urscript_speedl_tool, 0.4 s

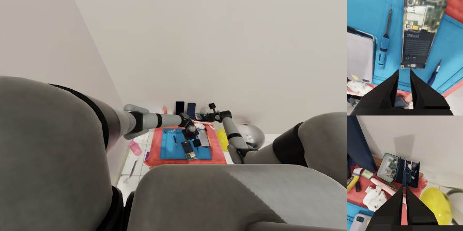R 300 608 581, -18 75 64, 96 1 27, 6. L 110 625 381, -1 100 1, -94 -1 -34, 25. Base. Camera 667, 0 71 71, 100 0 0

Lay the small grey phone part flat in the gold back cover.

speedl(in_tool([0.000, 0.000, 0.000, 0.00, 0.00, 0.00]), a=5) # right
rq_move(253) # right
speedl(in_tool([-0.003, -0.003, 0.026, -0.01, 0.01, -0.10]), a=5) # left
rq_move(182) # left
set_base([0.000, 0.000, 0.000])
